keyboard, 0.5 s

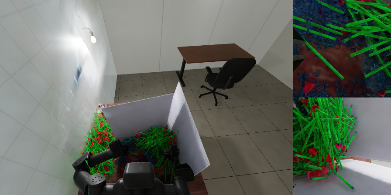R 182 1116 414, -9 59 80, 99 0 11, 107. L -209 1250 427, 18 96 19, 33 12 -94, 19. Camera 1338, -2 73 69, 100 2 0

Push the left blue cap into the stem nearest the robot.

L> d13 f26 s1 k6 e11 j7 x2
